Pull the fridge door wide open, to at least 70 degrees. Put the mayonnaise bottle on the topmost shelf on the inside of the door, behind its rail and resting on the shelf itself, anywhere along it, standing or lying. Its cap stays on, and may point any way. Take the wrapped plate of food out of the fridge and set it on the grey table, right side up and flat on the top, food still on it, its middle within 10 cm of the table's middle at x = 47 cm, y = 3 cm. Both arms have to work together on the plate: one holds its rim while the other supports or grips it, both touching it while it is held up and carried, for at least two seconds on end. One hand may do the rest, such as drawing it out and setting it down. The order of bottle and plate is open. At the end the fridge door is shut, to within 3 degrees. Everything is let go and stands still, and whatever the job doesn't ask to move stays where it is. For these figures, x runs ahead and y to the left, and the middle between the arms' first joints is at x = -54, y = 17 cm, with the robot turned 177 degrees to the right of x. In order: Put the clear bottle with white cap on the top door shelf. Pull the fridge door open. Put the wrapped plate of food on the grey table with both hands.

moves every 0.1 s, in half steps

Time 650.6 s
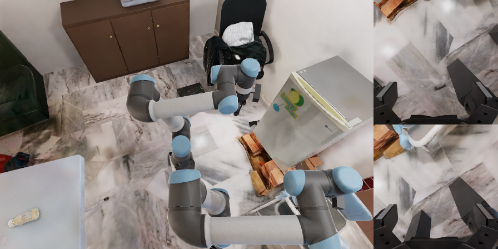C561 R618719283500600500469500405085 L568719395503600498471499404085

R506498511501496496500 L496500510500496500500
R510498521503492492500 L490500518501492499500
R520496542504482482500 L482500538501482496500
R526498556506476475500 L475498551503474494500
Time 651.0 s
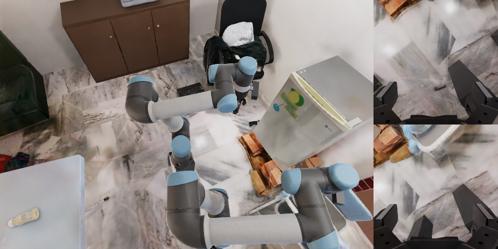C561 R621718288508600502476504403085 L566719399505600499478500402085

R530496569507470470500 L464500574501464493500
R530498572508470472500 L455500585503460494500
R530498572508470472500 L447502605503450492500
R530498572507470470500 L441500616504444490500
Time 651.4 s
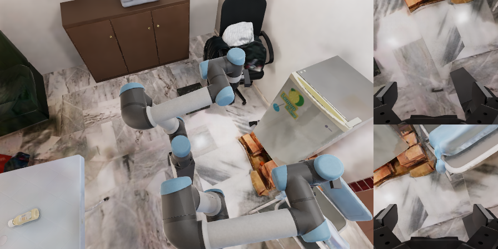C561 R627717301526596510496512401085 L558718416510599503505502400085

R530498572508470469500 L434500629504438487500
R530498572507470470500 L431500632506436489500
R530498572508470472500 L427504633504434490500
R530498572507470470500 L426504632504434490500
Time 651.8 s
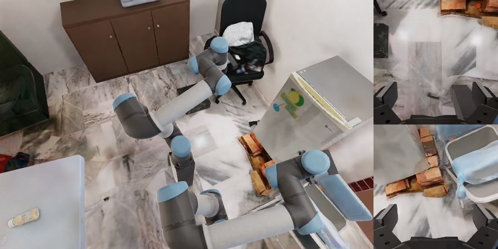C561 R633716314542588521518515403085 L546717440515598512544504411085

R530498572507470470500 L413504625506436489500
R530500572507470470500 L404504619507436487500
R530500572507470470500 L383506604510434490500
R531500573507468470500 L372510595508434491500
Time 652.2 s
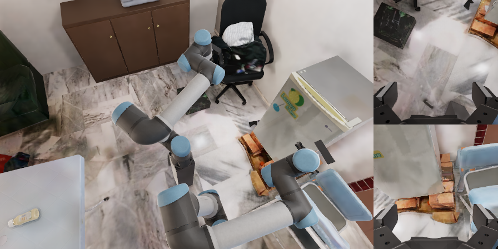C561 R639714327554577534539514409085 L527717461516596524577503436085

R531500573507470470500 L349514576511434494500
R530500572508470472500 L333516566511436494500
R527500572508470472500 L311520546514436497500
R529500573507468470500 L297520535514436497500
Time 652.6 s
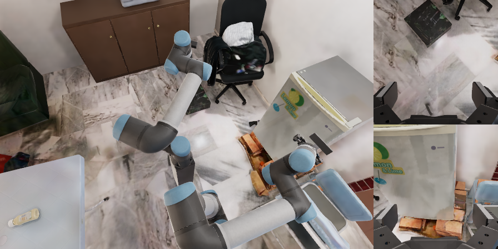C561 R645712340560563549558509419085 L496719473507593537596504472085

R529502571506470472500 L287522525516436499500
R529502568506472472500 L287522522516438499500
R521504552506478480500 L285524518514438500500
R514506540503484486500 L285524515514438500500
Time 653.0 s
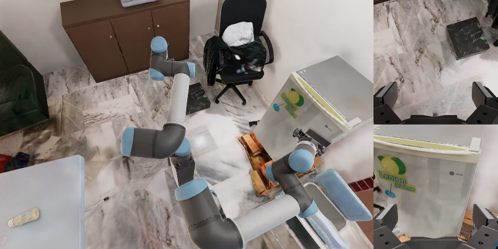C561 R650711351560551561571501429085 L457722477491588546599504512085

R504508518501492496500 L286526497514438500500
R501508507 L288530481513440501500
R499506501 L295534451511442503500
R500506500 L297536434510444504500
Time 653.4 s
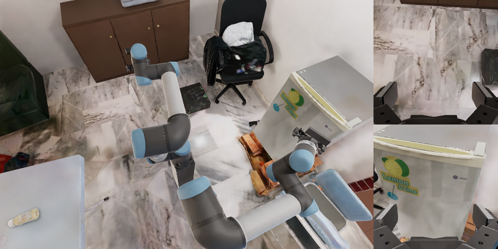C561 R650711353560550563572500431085 L419725473472584547587502548085

R500506500 L310538405510448504500
R500504500 L319540390507452504500
L330542371504454504500
L335544365503456506500
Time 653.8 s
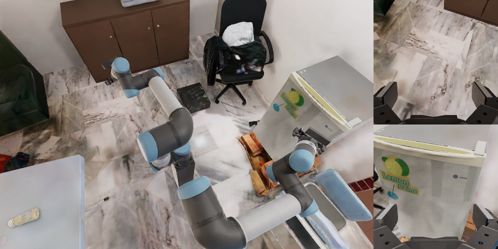C561 R650712353560550563572500431085 L386731453456580540569501573085

L338544359503458506500
L340544361503458506500
L341544359503458506500
L342542361504458507500
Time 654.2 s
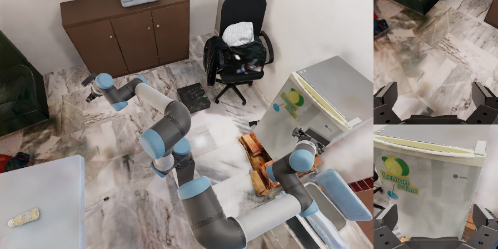C561 R650712353560550563572500431085 L356738428443577529547502588085

L352540356504460507500
L362540352503462506500
L382542346501464504500
L396542343503466503500
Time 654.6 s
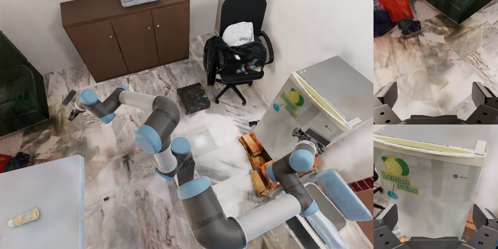C561 R650712353560550563572500431085 L332745401434574516524501597085

L417544342501468501500
L427544341501470501500
L444544343500474503500
L453542343500476503500
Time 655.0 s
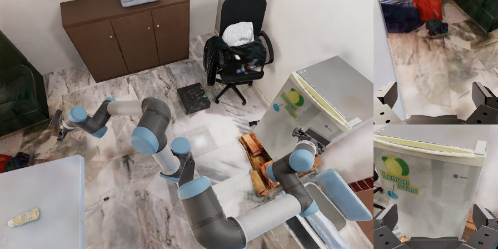C561 R650712353559550563572500431085 L319752372431572504506500600085

L464542346500478500500
L468544345500478500500
L472544346500480500500
L471544345500480500500
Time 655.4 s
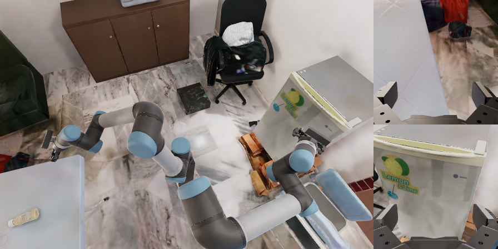C561 R650712353559550563572500431085 L313759344430572495493500600085

L472542346500480500500
L471542345500478500500
L472544346500478500500
L470544346500478500500
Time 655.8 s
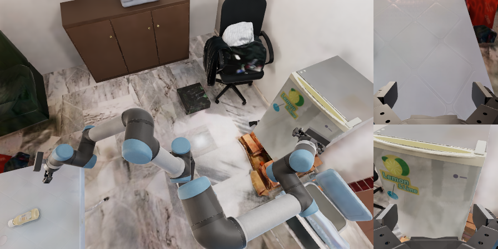C561 R650712353559550563572500431085 L308766316431571485479500598085

L471544347500480500500
L472544346500480500500
L475542354500480500500
L477540364500480500500
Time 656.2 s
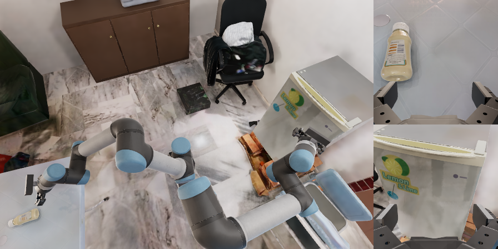C561 R650712353559550563572500431085 L302772289433571476467500594085

L481534388500484500500
L484532405500488500500
L490524436500492500500
L494518455501494499500
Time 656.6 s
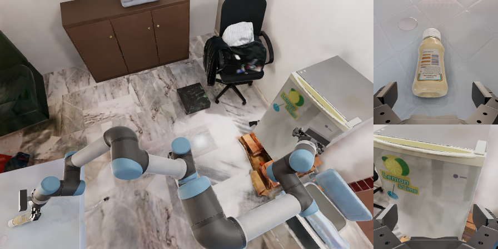C561 R650712353559550563572500431085 L299776273435570472460500592085

L498512479
L501510490
L503508497
L503508497
L503508497
L501508499
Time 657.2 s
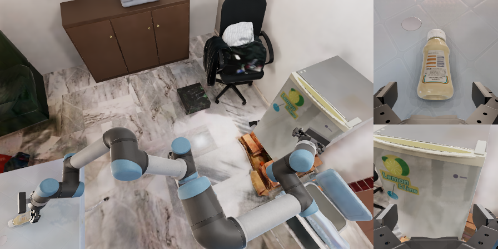C561 R650712353559550563572500431085 L299777272435571471459500591085

L501506499
L501504499
hold
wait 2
R503502508496498496500 L493512499
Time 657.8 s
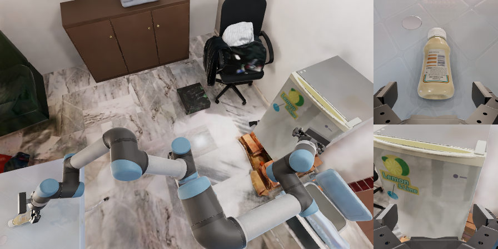C561 R650712353560550563573500431085 L299777271436571471459500591085

R506504517490496493500 L484520496
R516506538479492485493 L473534490500502500500
R521506552473488479493 L466538486
R527508569466484472487 L465538485
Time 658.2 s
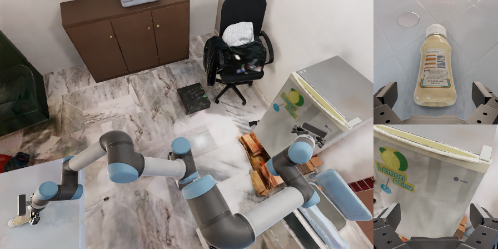C561 R653714360561553559575484436078 L294784270436571472460500591085

R529508576462482470493 L467532487499502501500
R531508582459480468487 L472528489
R533508583459480468493 L472526489
R533508580459480468487 L476522490
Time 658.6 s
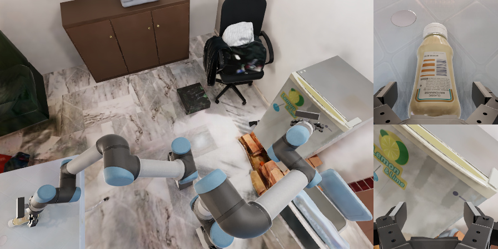C561 R658717375565555553576455454065 L289790268435571472460500592085

R533508580459480468493 L480516492
R533508580460480469487 L489508494500500500460
R533508583460480469493 L494502497500500500460
R531508582460482469487 L499498499500500500460
